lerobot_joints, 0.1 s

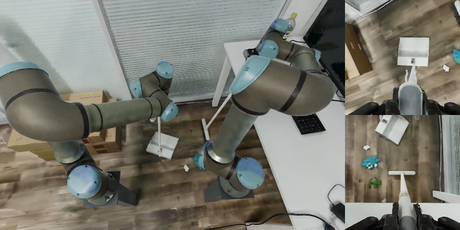R joints 59 -75 97 -109 -83 55, 564 -473 873, 3 14 -99, 100 8 4, 22. L joints 35 -79 114 -119 -83 -214, 411 40 802, 5 14 -99, -35 -92 -15, 28. Camera -145 -12 1670, 50 -2 -87, -5 -100 0
{"right_j1.pos": 59.2, "right_j2.pos": -75.2, "right_j3.pos": 97.1, "right_j4.pos": -109.3, "right_j5.pos": -82.8, "right_j6.pos": 54.8, "right_grip.pos": 25, "left_j1.pos": 35.2, "left_j2.pos": -79.4, "left_j3.pos": 113.7, "left_j4.pos": -119.5, "left_j5.pos": -83.0, "left_j6.pos": -213.5, "left_grip.pos": 32}

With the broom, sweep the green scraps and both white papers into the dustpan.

{"right_j1.pos": 61.5, "right_j2.pos": -78.5, "right_j3.pos": 99.9, "right_j4.pos": -111.3, "right_j5.pos": -86.5, "right_j6.pos": 55.4, "right_grip.pos": 0, "left_j1.pos": 34.5, "left_j2.pos": -75.0, "left_j3.pos": 108.6, "left_j4.pos": -120.8, "left_j5.pos": -81.9, "left_j6.pos": -199.1, "left_grip.pos": 0}
